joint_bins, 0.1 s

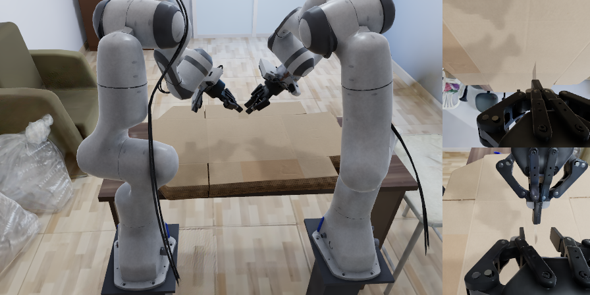R joints 59 15 -49 -128 70 119 51, 513 -60 187, 0 71 -71, 100 0 0, 45. L joints -14 13 -8 -125 -65 135 118, 514 -24 183, 0 -70 -71, 100 0 -1, 1. Camera -691 105 895, 80 -4 -60, -5 -100 0

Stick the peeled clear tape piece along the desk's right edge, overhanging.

128 128 128 128 128 128 128 15 128 128 128 128 128 128 128 0
